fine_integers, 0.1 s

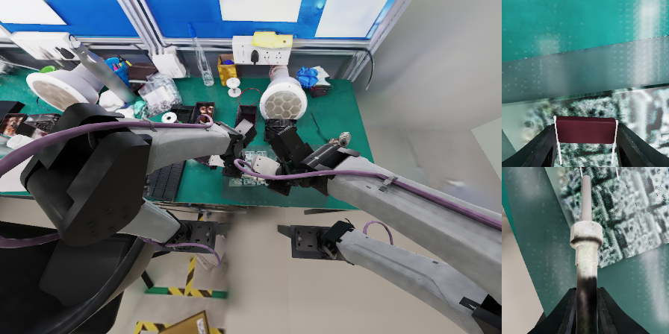R 183 -52 92, 10 33 -94, 95 -31 -1, 14. L 238 79 18, -1 1 -100, 99 -13 -1, 43. Camera 52 0 563, 35 3 -94, 4 -100 -2
18281,-5229,9177,-23500,-17026,-4082,1443,23816,7855,1773,-23544,-20589,107,4272

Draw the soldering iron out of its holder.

18191,-5336,8848,-23539,-17017,-4138,0,23817,7856,1783,-23556,-20580,129,0
